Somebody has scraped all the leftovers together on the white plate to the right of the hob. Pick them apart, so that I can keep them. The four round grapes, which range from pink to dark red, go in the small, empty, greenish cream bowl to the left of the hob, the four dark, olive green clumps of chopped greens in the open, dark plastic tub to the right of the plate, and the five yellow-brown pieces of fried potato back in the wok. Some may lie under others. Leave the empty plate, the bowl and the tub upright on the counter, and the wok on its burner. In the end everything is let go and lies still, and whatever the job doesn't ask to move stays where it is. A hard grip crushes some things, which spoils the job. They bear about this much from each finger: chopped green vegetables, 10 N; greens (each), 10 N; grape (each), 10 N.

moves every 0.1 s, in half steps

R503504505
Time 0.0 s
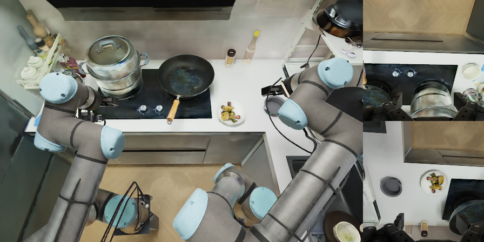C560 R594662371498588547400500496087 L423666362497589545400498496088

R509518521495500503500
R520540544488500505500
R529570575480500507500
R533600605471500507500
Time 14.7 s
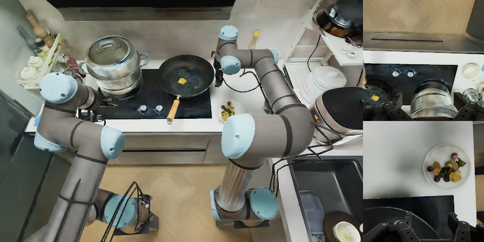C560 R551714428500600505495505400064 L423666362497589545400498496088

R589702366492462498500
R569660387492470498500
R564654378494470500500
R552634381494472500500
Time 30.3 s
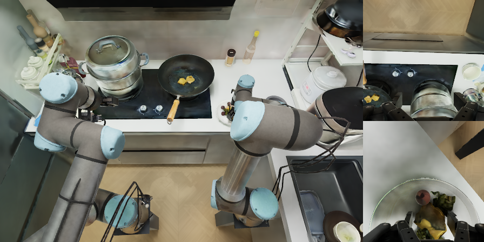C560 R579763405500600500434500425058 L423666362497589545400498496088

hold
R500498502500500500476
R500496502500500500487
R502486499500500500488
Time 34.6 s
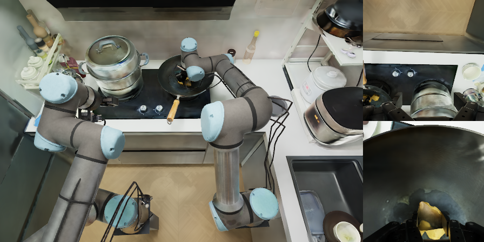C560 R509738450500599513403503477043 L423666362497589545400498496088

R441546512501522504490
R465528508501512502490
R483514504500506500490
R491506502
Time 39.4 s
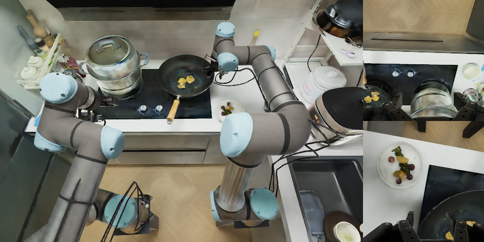C560 R547710432500600507401501484058 L423666362497589545400498496088

R567590469496500499500
R602638445492500498500
R628676417492500500500
R639698390490500500500
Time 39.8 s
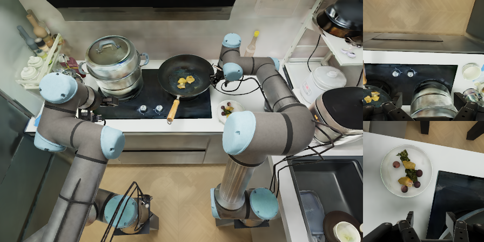C560 R558724427500600505401501484058 L423666362497589545400498496088

R608656405492500500500
R598650395492500500500
R582630397494500500500
R566606409
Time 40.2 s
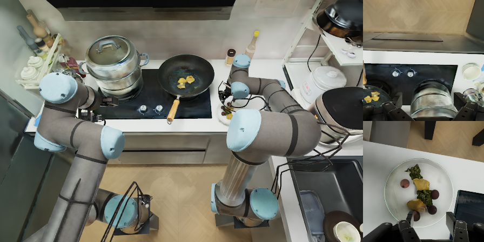C560 R571742415500600501401500484058 L423666362497589545400498496088

R546576433
R527546457
R512526476
R505514489
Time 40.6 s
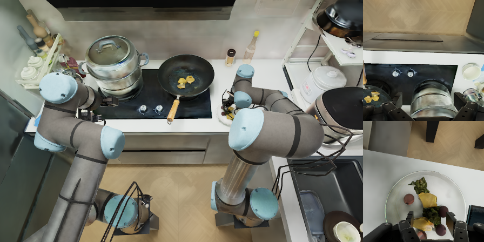C560 R575749408500600500401500484058 L423666362497589545400498496088

R501508494
R500504498
hold
hold
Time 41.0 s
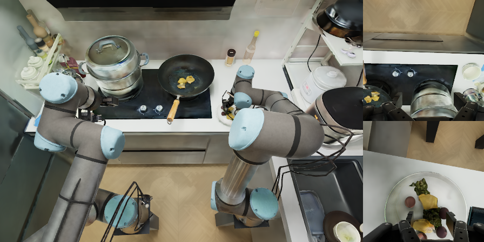C560 R575750408500600500401500484058 L423666362497589545400498496088

hold
R500510492498492500491
R500518485498486500491
R501528480498480500491
R502534476500476500490
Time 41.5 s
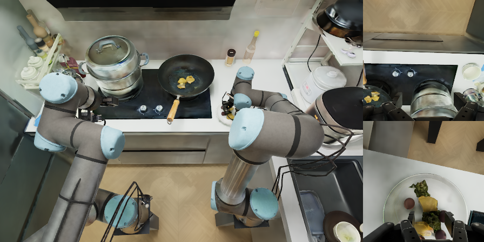C560 R575752407500600500402500479052 L423666362497589545400498496088

R501540478500474500495
R501542480500472500500
R501544486500478500500
R500544492500484500500
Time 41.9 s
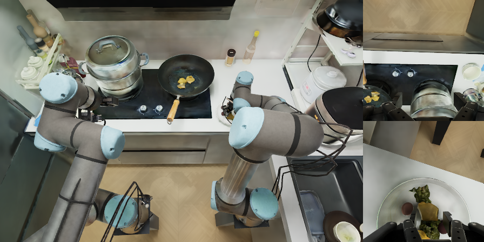C560 R576757404500600500405500469049 L423666362497589545400498496088

R501544496500492500500
R500544498
R500540498
R500536500
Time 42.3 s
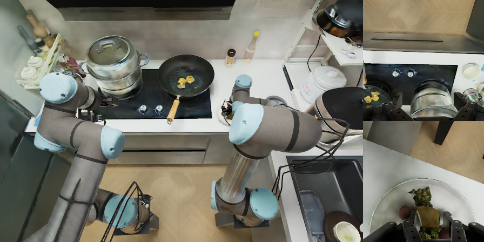C560 R576762404500600500406500467049 L423666362497589545400498496088

R500526500
R500518500
R500512500
R500508500
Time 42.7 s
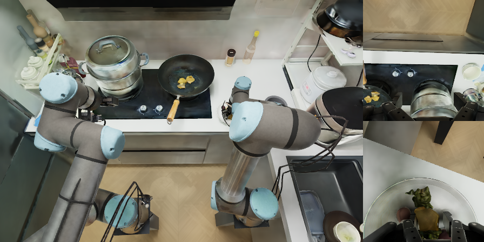C560 R576764404500600500406500467049 L423666362497589545400498496088

R500504500500500502473
R500502500500500502473
R500500500500500500473
hold
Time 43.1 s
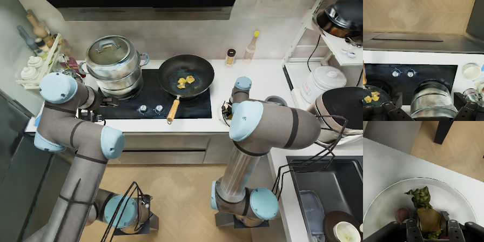C560 R576765404500600500406500467039 L423666362497589545400498496088

R500498502500500500481
R500496502500500500484
R500486502500500500484
R500476502500500500484
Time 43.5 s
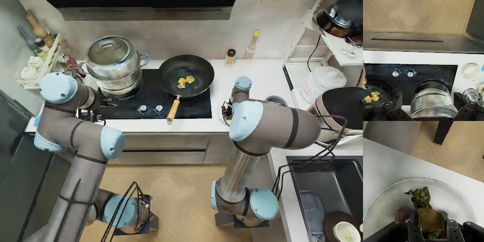C560 R576764404500600500406500467038 L423666362497589545400498496088

R500458502
R499444504
R485416517
R472392530504500499490
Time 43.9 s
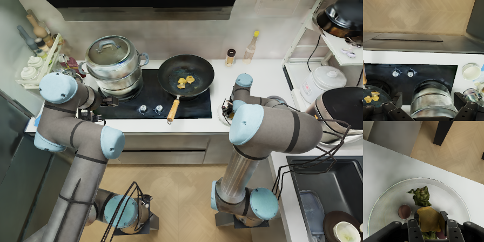C560 R575758404500600500406500467038 L423666362497589545400498496088

R453376548506500500490
R437370561508500500490
R424370572510500500490
R417372578510500500490
